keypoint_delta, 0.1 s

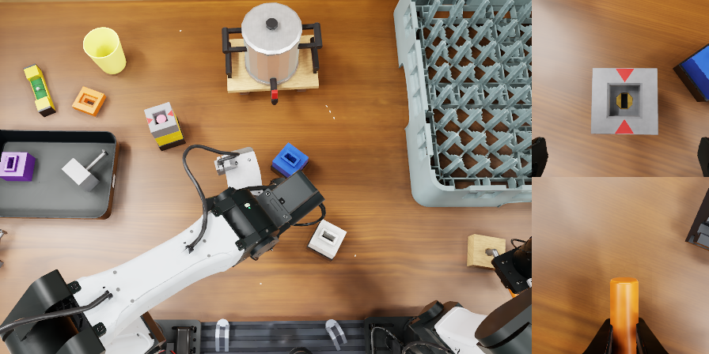R 447 853 69, 8 97 -23, -93 -1 -37, 15. L -40 768 206, -14 86 49, 96 0 29, 91. Camera 898, -1 95 30, 100 1 0

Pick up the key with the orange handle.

R500499501491500494513500503 L500500500505500502496500499
